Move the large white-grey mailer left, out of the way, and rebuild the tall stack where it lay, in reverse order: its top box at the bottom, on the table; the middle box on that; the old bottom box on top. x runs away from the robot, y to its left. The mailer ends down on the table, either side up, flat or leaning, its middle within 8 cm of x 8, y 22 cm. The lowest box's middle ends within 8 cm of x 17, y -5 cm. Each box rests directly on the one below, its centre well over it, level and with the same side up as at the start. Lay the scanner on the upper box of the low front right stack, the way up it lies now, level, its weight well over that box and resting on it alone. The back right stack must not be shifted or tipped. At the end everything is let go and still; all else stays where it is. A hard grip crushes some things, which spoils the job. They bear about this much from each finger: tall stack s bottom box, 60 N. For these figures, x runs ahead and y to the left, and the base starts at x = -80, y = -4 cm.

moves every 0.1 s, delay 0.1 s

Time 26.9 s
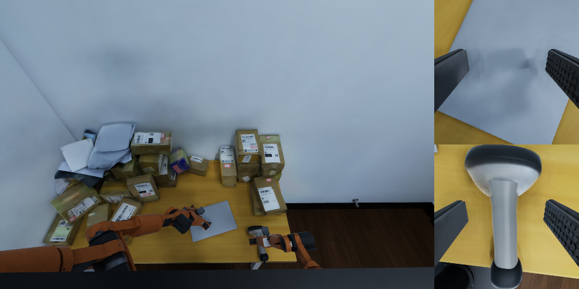C548 R554765332494594534599501515072e583653237 L488767357535588531565501424072e434633289 E500548

R500505500 L500505500
R500505500 L500505500
R500505500 L500505500
R500506500 L500504500
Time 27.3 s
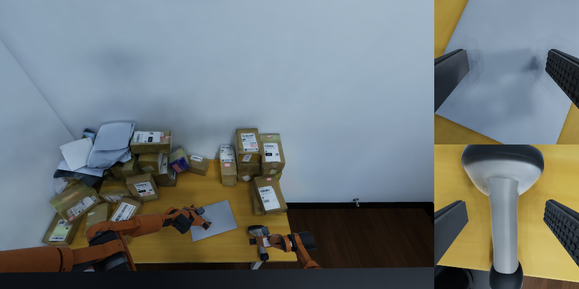C549 R550763332494594534599501514072e579652237 L484765358536588531564501423072e429631291 E500548

R501506500 L500504500
R500505500 L500504500
R500505500 L500504500
R500505501 L501504500
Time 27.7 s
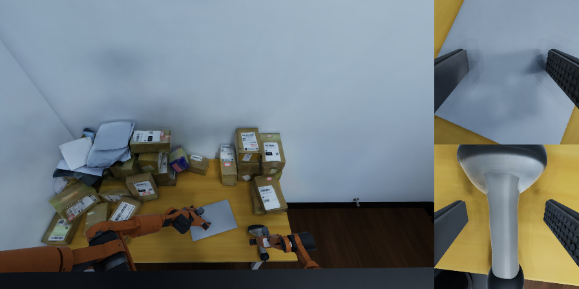C548 R552763333495594534599501513072e579651238 L485765359536588530564501423072e430630293 E500548

R500506500 L500504499
R500503500 L500502500
hold
hold
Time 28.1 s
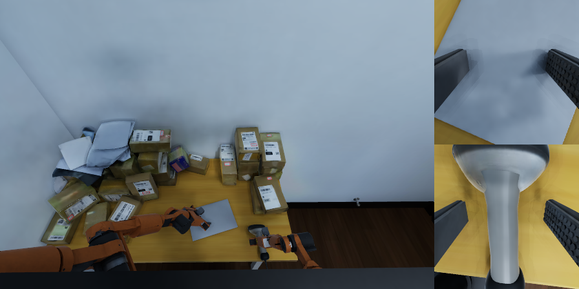C548 R552764333495594534599501513072e579651239 L485765359536588530564501423072e430630293 E500548

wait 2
R500501501500500500493
R500501500500499500493
R500500500500500500486
R500501500500500500486
R500501500500499500486
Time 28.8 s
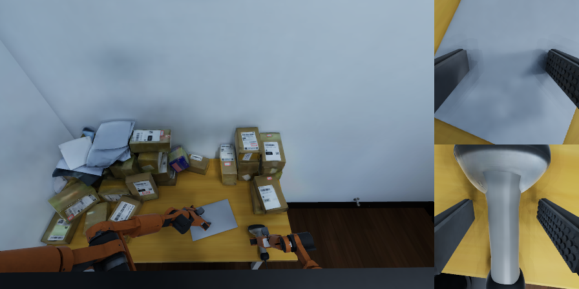C548 R552764333495594534599501514058e579651239 L485765359536588530564501423072e430630293 E500548

R500501500500500500486
R500500500500500500486
R500500500500500500486
R500501500500500500486
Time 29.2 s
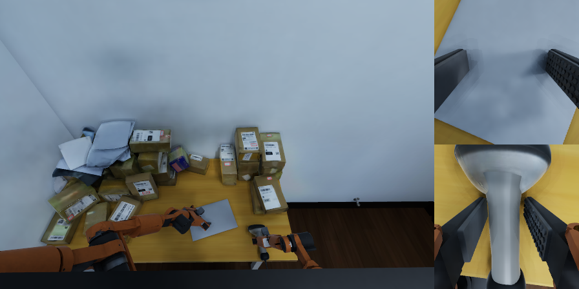C548 R551764333494594534599501514038e579651239 L485765359536588530564501423072e430630293 E500548

R500501500500500500486
R500501500500500500493
R500501500500500500493
R500498498500500500493 L499503499
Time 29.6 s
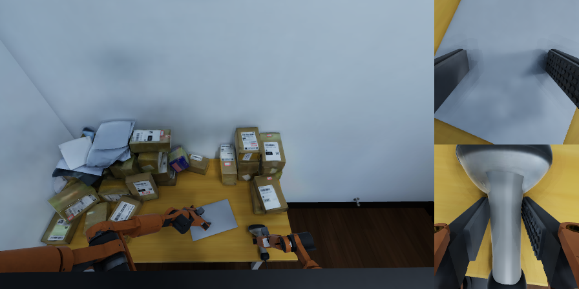C548 R551764333494594534599501514033e579651239 L485765359536588530564501423072e430630293 E500548

R500495496 L497506497
R500495496 L496507496
R500496496 L496507497
R500493497 L492506496
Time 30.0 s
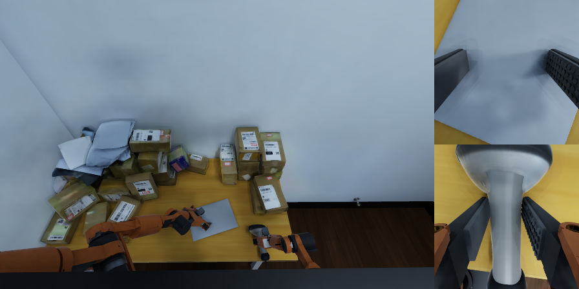C548 R551761332494594534599501514033e579651236 L486765359537588531563501423072e429631292 E500548

R500489498 L489503495
R500487499 L486503493e470519482
R501490500 L485505493
R501491499 L488503495
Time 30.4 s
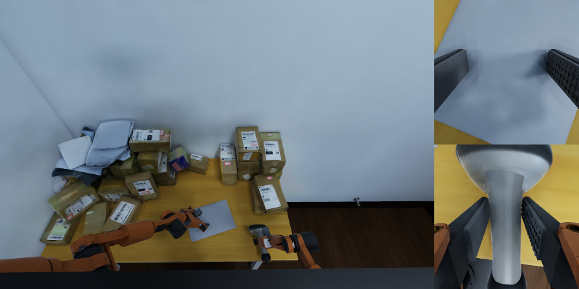C548 R551756330494594533599501514033e579651233 L483765358537587531563501422073e421637287 E500548

R500488499 L487503495
R500487499 L486503495
R500488498 L486502495
R500488498 L486502495
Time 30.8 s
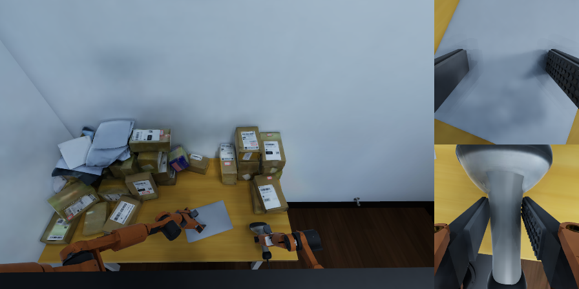C548 R551750331494594534599501514033e580651231 L478765356537588531563501422073e414640284 E500548

R500488499 L486503494
R500488499 L486503494
R500487499 L486503495
R500487499 L486503495
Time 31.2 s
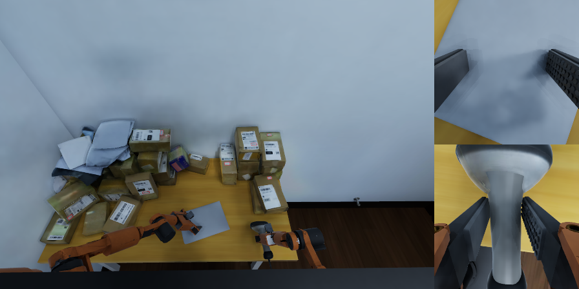C548 R551744330494594534599501514033e580650229 L473765355537587531563501422073e407642281 E500548

R500487499 L486502495
R500487499 L486502494e491505490
R500488500 L486503494e492505489
R500492500 L491503496
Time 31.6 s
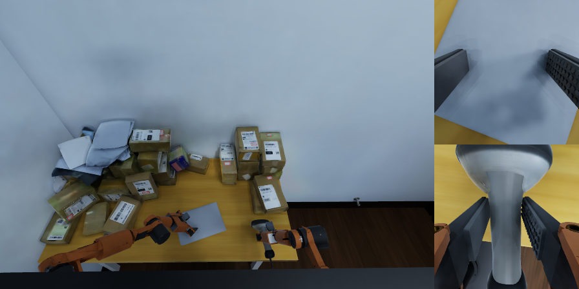C548 R551738329494594534599501514033e579650228 L469765353537588531563501422073e403643278 E500548

R501493502 L490503496
R502491504 L486502494
R502490505 L484502493
R502490506 L484503494
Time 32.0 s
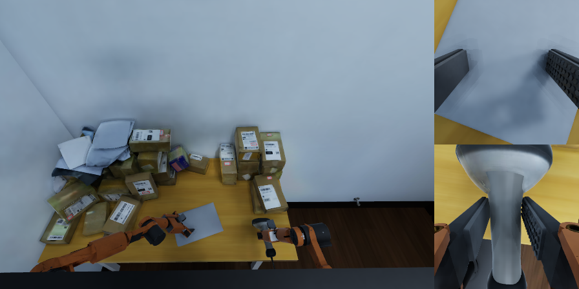C548 R552735330495594533599501514033e579650228 L464765352537588531563501422073e399644276 E500548

R502490505 L485503494
R501494503 L490502496
R502498507 L490503496
R504499512 L488503495
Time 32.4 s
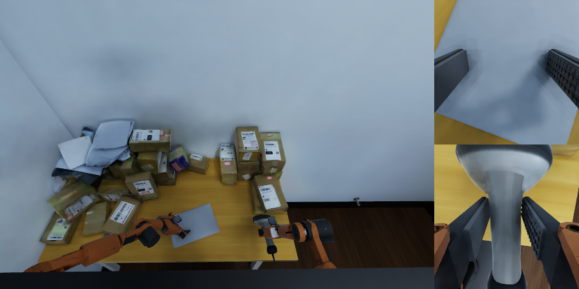C548 R553731332495594533599501514033e579650230 L460765350537588531563501422073e394644274 E500548

R505498514 L487502494
R505498513 L487502494
R505498513 L486503495
R503499511 L489503496
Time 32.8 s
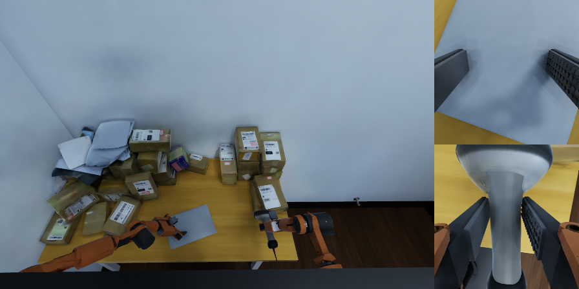C548 R554730337494594533599501514033e580651234 L455765349537587531563501422073e390644272 E500548

R503500511 L490502496
R504500513 L489502495
R505500514 L488503495
R505500514 L488502495
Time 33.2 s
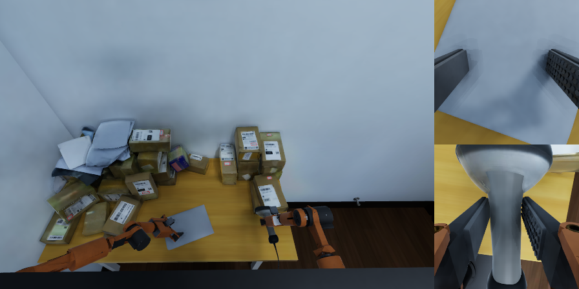C548 R556730341494594533599501514033e580651238 L452765348537588531563501422073e387644271 E500548

R505500514 L488502495
R504500514 L488503495
R503500509 L491502496
R503500510 L491502496
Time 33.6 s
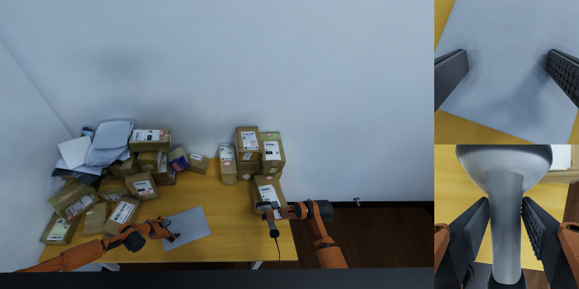C548 R558730347495594533599501514033e581651244 L448765347537587531563501422073e383644270 E500548

R504501512 L489503495e495502493
R504500514500501500490 L489502495
R504500514 L489502495
R504500514 L488503495
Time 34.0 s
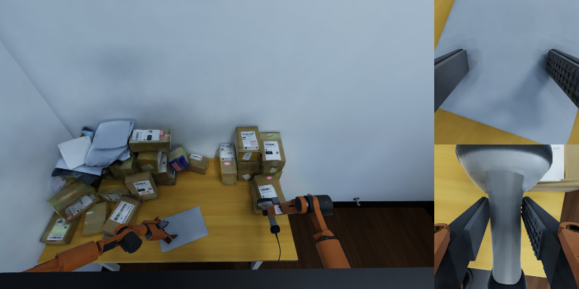C548 R560730351495594533599501514033e582650248 L444765345537587531563501422073e381644268 E500548

R505500514 L488503495
R503500510 L491502496
R503500510 L491502496
R504501513 L489502495
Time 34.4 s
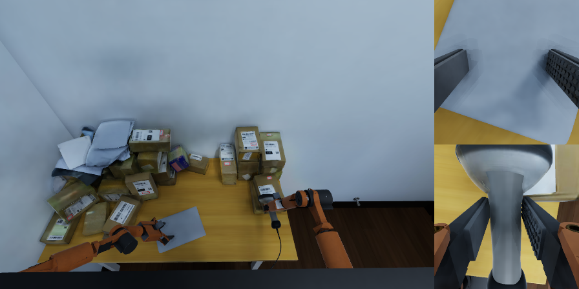C548 R562730357495594533599501513033e583649254 L440765344537587531563501422073e378643267 E500548

R504500515 L488502495
R504500514 L488503495
R505500514 L489503495
R505500514 L488502495
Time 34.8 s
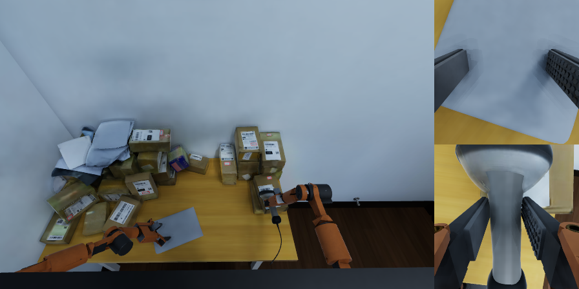C548 R563730362495594533599501513032e583648258 L437765343537587531563501422073e375642267 E500548

R503500510 L491502495
R503500510 L491502495
R504500512 L490502495
R504500514 L488502495
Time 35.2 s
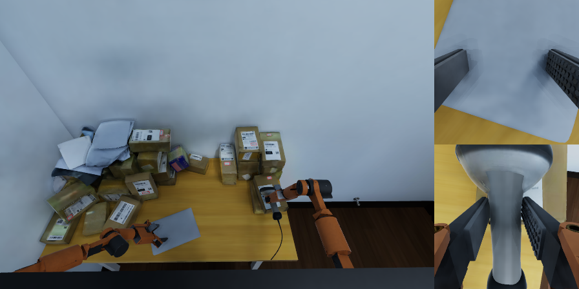C548 R565730367495594533599501513032e584647263 L433765342537588531563501422073e371641266 E500548

R504500514 L488503495
R504500514 L488503495
R504500514 L489502495
R503500510 L491502496
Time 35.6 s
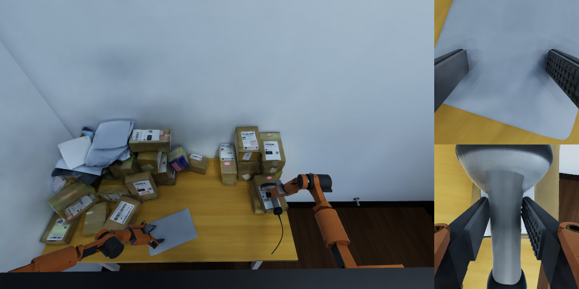C548 R567730373495594533599501513032e585645269 L429765341537587531563501422073e368640265 E500548

R503500510 L495498497
R504500513 L498495498e498502491
R505499515 L498494498e498502491
R505500514 L498493499
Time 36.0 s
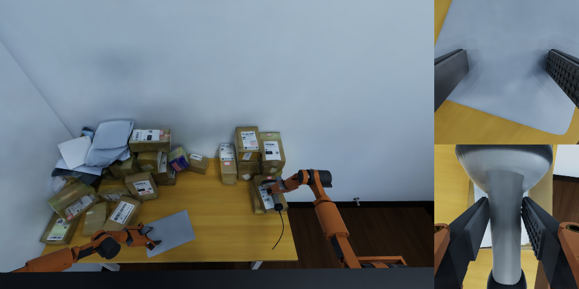C548 R569730377495594533599501513032e585644273 L426765338536588530564500423073e366640263 E500548

R504500514 L499492499
R503500511 L499495500
R503500511 L500495500
R504501513 L501492501
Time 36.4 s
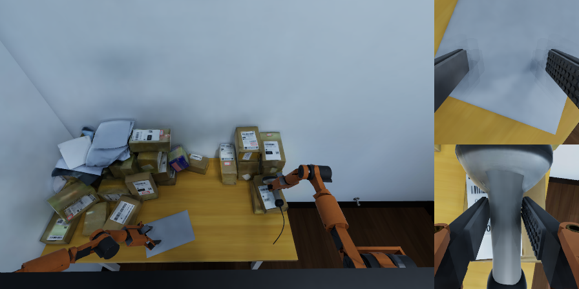C548 R571730382495594533599501513032e586641279 L427762338536588530563500423073e365640261 E500548

R505501514 L501491501
R505501513 L501491501
R504501512 L501493501
R502504508 L503494502
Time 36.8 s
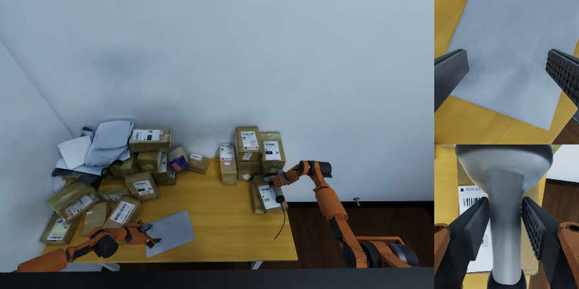C548 R573731387495594533599500513032e587639283 L427758339536588530563500423073e364640260 E500548

R501505504 L505495504
R500505503 L506495504
R500505503 L506495504
R501505502 L505496504
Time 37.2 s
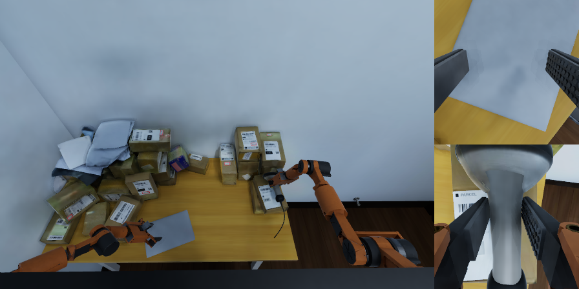C548 R574733389495594533599500513032e587637286 L429756339536589529563500423073e364640260 E500548

R501504502 L504497504
R500503502 L503498502
R499503502 L503498502
R500503501 L503498503
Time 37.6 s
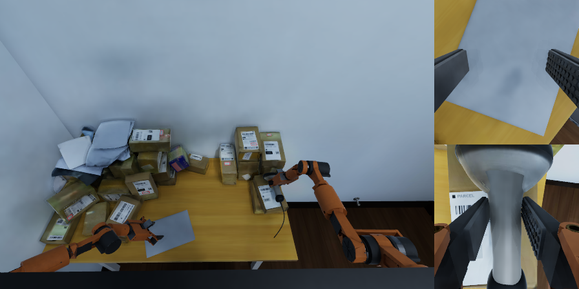C548 R574734390495594533599500513032e587636287 L431754341536589529563500423073e365640261 E500548

R500503500 L503498503
R499503500 L503498502
R500504501 L503498502
R500504501 L503498502
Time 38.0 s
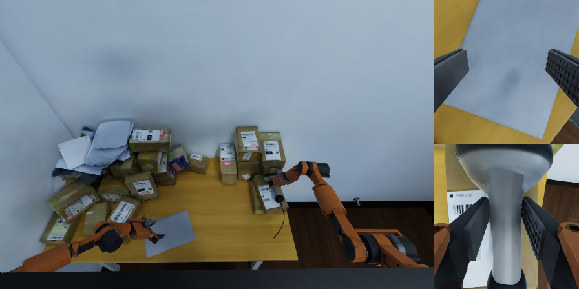C548 R574736390495594533599500513032e587636288 L432753342536589529563500423073e365640261 E500548

R500503501 L503498503
L502499502
R499503500
R499504500
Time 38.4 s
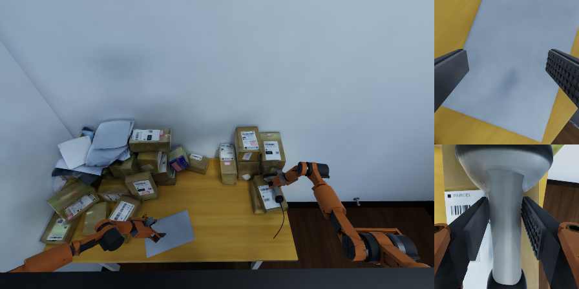C548 R574737390495594533599500513032e587636288 L433752343536589529563500423073e366640262 E500548

R500505501
R500505501
R500503501
R500502501
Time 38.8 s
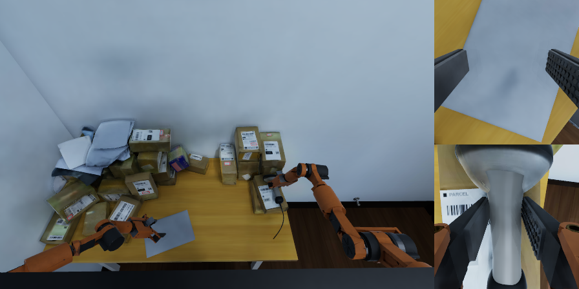C548 R574738390495594533599500513032e587635289 L433752343536589530563500423073e366640262 E500548

hold
hold
hold
R499500500500501500518 L500501500500500500475
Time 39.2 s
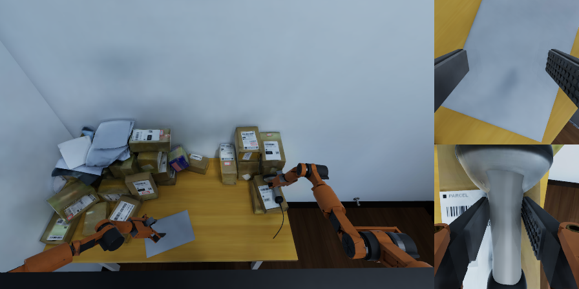C548 R574739390495594533599500513032e587635289 L433752343536589530563500423073e366640262 E500548

R499500500500501500518 L500501500500500500475
R500501500500500500515 L500501500500500500483
hold
hold
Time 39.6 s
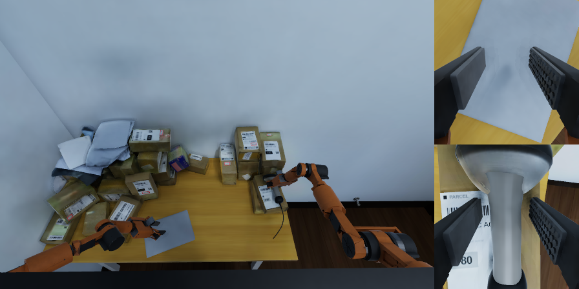C548 R574738390495594534599500513048e587635289 L434752343536588530563500423045e366640262 E500548

hold
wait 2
R500496500 L504497502
R500491500 L509494505
R500489500 L510493505
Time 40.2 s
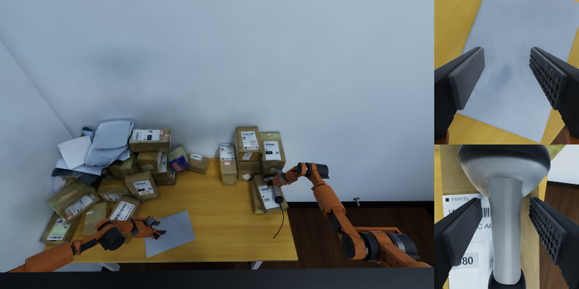C548 R574736391495594534599500513048e587635289 L435751343536589529563500423046e366640262 E500548

R500495499 L506496503
R500495500 L506497503
R500491500 L509494505
R500491499 L510493505
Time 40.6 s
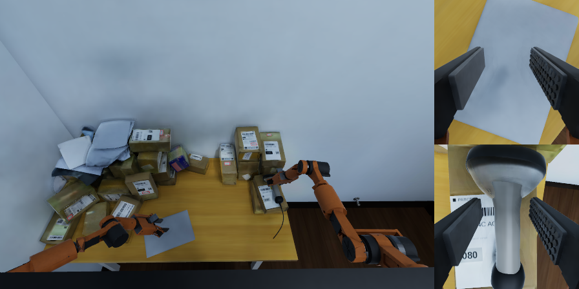C548 R574734391495594534599500513048e587636288 L437749345536589529563500423046e368641263 E500548

R500490500 L510493505
R499490500 L510494505
R500491500 L509494505
R500493500 L509494505501501500500
